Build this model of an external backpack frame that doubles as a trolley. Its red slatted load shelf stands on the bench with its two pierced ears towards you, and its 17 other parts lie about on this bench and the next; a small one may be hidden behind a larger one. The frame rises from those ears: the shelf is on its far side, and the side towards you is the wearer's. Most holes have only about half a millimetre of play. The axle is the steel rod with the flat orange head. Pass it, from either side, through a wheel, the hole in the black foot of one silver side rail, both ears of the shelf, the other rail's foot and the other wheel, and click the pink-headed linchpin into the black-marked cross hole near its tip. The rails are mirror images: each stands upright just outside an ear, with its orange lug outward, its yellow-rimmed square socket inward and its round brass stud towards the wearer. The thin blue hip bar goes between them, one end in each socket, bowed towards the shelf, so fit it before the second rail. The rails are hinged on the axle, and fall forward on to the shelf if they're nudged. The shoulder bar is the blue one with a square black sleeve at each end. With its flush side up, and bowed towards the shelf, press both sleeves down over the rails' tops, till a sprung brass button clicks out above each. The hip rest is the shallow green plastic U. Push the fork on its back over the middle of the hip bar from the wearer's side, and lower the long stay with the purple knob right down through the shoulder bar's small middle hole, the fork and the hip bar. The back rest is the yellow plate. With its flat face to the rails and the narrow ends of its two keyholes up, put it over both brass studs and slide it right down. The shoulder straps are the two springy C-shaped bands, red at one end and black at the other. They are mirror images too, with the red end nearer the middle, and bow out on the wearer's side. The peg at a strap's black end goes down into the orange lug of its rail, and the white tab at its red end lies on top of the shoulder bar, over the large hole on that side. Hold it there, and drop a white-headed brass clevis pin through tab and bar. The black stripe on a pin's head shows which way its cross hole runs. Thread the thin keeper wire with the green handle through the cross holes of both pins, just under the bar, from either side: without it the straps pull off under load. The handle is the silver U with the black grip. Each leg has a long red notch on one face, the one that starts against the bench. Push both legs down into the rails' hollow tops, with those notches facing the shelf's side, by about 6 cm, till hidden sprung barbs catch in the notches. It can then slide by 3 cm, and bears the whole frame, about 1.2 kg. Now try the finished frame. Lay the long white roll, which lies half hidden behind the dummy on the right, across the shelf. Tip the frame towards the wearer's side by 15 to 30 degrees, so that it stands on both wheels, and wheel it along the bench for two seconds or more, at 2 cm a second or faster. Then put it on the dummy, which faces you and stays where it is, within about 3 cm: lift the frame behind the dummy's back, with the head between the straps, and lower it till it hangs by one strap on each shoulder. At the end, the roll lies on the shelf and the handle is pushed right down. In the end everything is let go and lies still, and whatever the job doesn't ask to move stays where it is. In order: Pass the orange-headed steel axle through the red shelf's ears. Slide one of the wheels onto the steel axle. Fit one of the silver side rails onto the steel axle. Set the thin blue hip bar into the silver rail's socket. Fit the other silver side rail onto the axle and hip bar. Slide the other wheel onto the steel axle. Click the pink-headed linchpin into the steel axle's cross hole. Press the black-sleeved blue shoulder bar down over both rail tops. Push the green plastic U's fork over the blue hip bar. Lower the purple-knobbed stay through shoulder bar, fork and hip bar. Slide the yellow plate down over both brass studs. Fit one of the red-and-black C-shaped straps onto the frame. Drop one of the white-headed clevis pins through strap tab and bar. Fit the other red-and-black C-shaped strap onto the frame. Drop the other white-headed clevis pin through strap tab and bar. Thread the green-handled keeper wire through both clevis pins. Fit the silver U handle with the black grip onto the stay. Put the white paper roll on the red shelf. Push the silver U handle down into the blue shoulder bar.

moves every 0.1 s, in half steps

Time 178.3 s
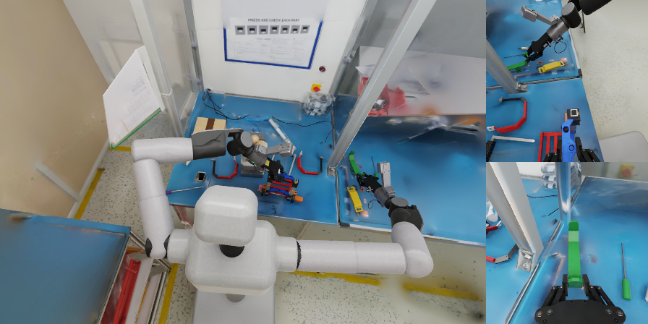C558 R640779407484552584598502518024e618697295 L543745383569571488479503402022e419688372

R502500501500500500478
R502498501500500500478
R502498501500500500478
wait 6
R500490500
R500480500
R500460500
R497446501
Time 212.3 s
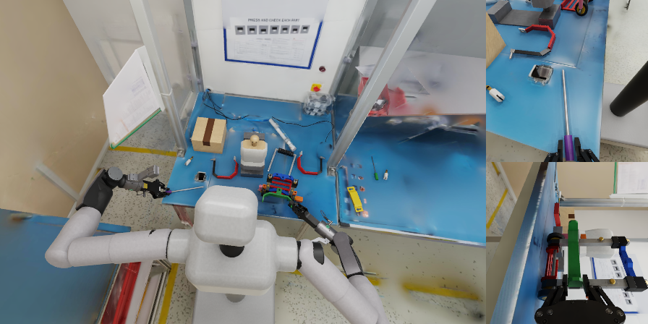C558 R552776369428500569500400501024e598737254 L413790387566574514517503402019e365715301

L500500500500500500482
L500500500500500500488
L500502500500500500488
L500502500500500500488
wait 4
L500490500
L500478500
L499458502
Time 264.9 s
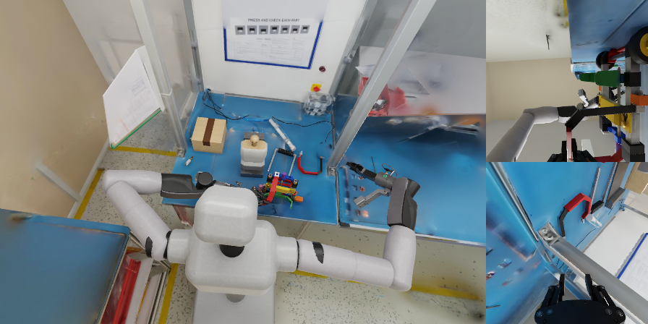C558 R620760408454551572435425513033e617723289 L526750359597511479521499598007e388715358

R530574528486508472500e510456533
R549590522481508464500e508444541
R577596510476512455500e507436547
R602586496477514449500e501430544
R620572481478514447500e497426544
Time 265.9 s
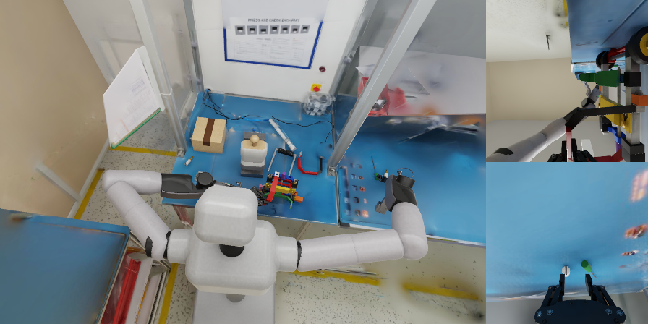C558 R670784404526579556410498544033e617694306 L526750359597511479521499598007e388715358

R528490490499502490500e497488505
R508496498
hold
hold
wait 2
R502508508
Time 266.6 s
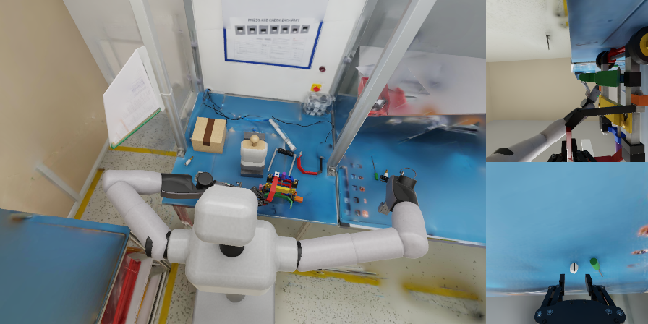C558 R672783403528578556411500545033e616693307 L526750359597511479521499598007e388715358

R506516515500502500500
R508528518
R509534516
R509532514
R508530511e497522526
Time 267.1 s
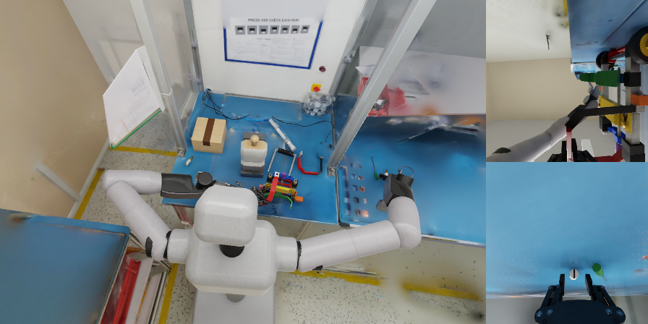C558 R674787408529578556411500546033e616696314 L526750359597511479521499598007e388715358

R507524508e500520516
R504520505
R503512499
R500504500
R499502502500500500468
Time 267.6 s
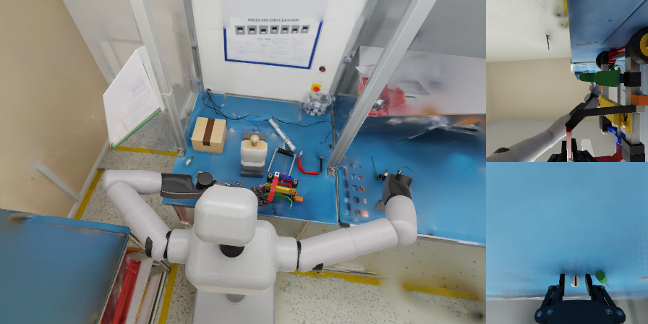C558 R675791409529578556411501546033e616698316 L526750359597511479521499598007e388715358

R499500502500500500468
R500500500500500500481
R500500500500500500487
R500500500500502500487
R500500500500502500487
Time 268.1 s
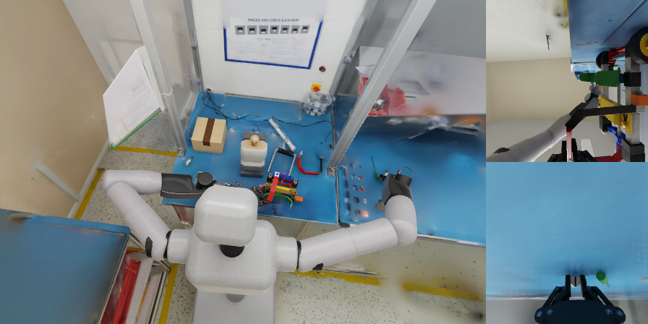C558 R676791409529578555411501546015e616698316 L526750359597511479521499598007e388715358

hold
hold
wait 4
R500484500
R500466500
R502444501
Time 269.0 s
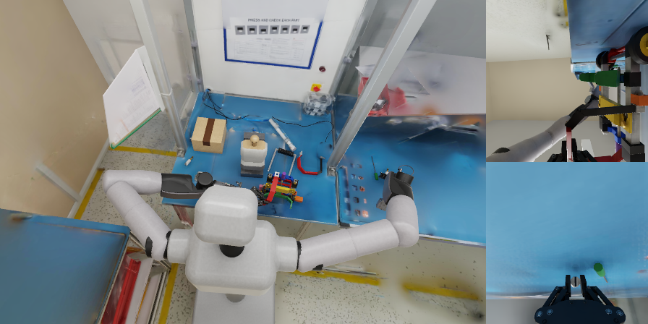C558 R675787409529578555411501546015e616697315 L526750359597511479521499598007e388715358

R502432501
R480450507501506507490
R458474511501512512490e505504478
R425484512497516519490e506508476
R403478516498520524490
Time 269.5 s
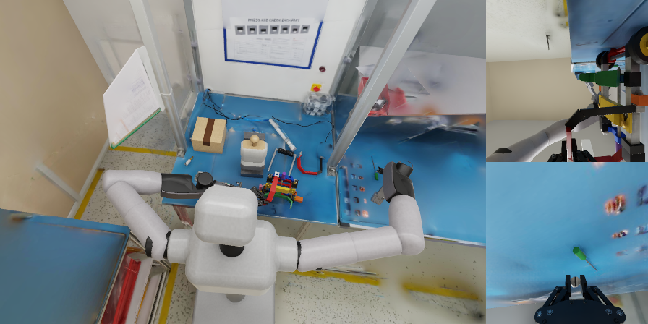C558 R665778410527583549417494556015e617696309 L526750359597511479521499598007e388715358

R391470516497520526490
R390470511497522526490
R390464506497522526490
R387462503496520528490
R387458498496520528490
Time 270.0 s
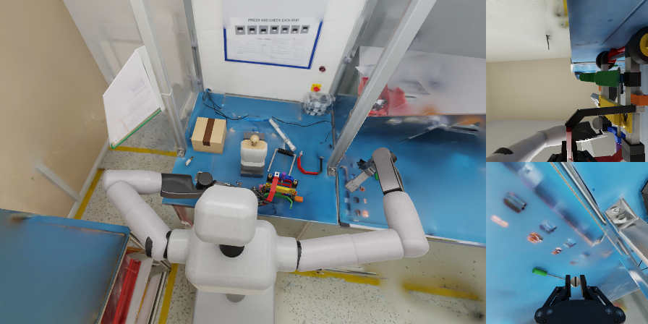C558 R640772410516590542433479571015e617694306 L526750359597511479521499598007e388715358

R387456494495522527490
R384452492494522528490
R386448488493522530490
R389446487493522530490
R389446486493522530490
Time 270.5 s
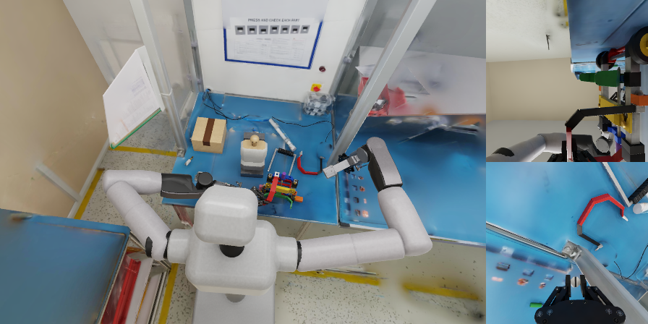C558 R610761407498594533459469586015e615690306 L526750359597511479521499598007e388715358

R389446483491520529490
R390446481490520531490
R392444480490520531490
R393444479489522533490
R393442479489520533490
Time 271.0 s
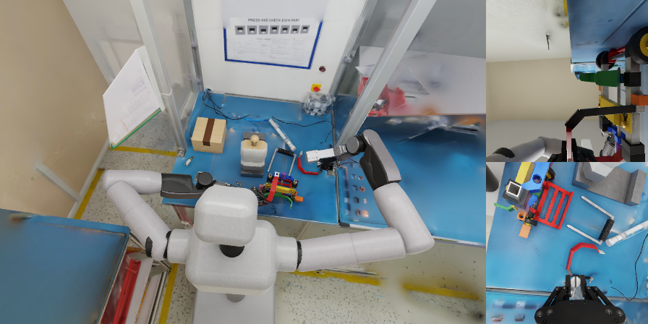C558 R578746401472593526490471595015e614685305 L526750359597511479521499598007e388715358

R393442479489520533490
R394440477489520533490
R397440476488518535490
R398438474488518535490
R401438474488520535490
